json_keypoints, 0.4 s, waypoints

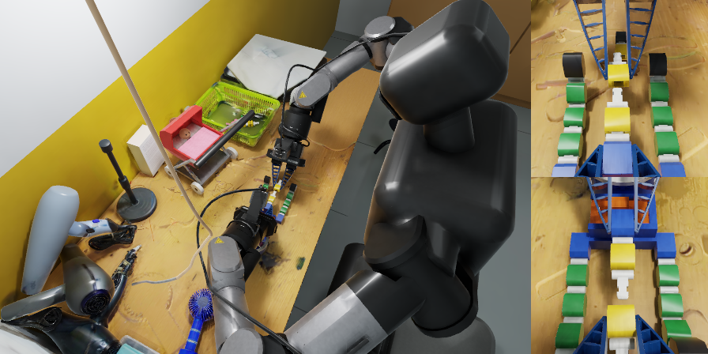R 340 -57 52, -6 68 -73, 100 10 0, 18. L 335 34 52, 5 -90 -44, -100 -6 1, 18. Camera 118 469 866, 27 -53 -81, -89 -45 0
{"right": {"points": [348.0, -139.1, 139.5, 321.4, -59.0, 52.1, 359.0, -55.3, 52.2]}, "left": {"points": [329.5, 141.4, 104.5, 316.5, 32.6, 51.9, 354.5, 34.8, 51.7]}}

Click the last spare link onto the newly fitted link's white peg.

{"right": {"points": [350.1, -133.2, 139.9, 332.5, -52.6, 52.2, 352.4, -50.6, 52.3]}, "left": {"points": [329.5, 141.5, 104.4, 325.4, 33.3, 51.8, 345.4, 34.4, 51.7]}}
